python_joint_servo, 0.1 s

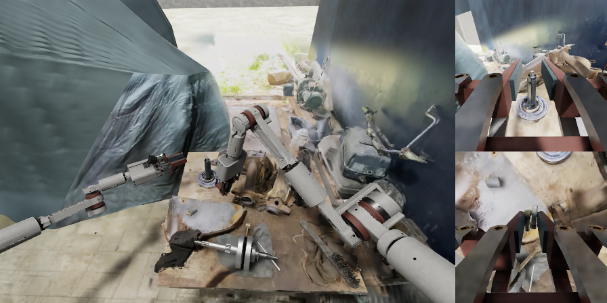R joints 158 -101 -125 -60 33 108 3, 609 18 148, 16 14 -98, 64 -77 -1, 17. L joints -116 -55 144 -74 15 -34 -53, 738 189 185, 50 -86 -3, -86 -50 -2, 26. Torso joints 274. Base. Camera 111 -1 745, 76 1 -64, 0 -100 -2
right.servo_j([2.759, -1.767, -2.189, -1.039, 0.580, 1.878, 0.049])
right.gripper.move(0.017)
left.servo_j([-2.029, -0.961, 2.515, -1.293, 0.268, -0.588, -0.929])
left.gripper.move(0.026)
torso.move(0.274)
base.move(0.000, 0.000, 0.000)

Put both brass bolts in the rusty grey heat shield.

right.servo_j([2.756, -1.829, -2.228, -0.930, 0.568, 1.764, 0.008])
right.gripper.move(0.014)
left.gripper.move(0.028)
base.move(0.000, 0.000, 0.001)
